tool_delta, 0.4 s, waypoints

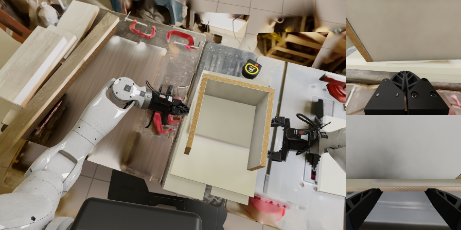R 317 793 194, -82 52 22, 25 0 97, 89. L 60 793 295, 89 44 -11, -17 10 -98, 0. Camera 801, 0 94 34, 100 0 0

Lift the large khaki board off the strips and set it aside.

R520505502500503498500 L515499504500502501500
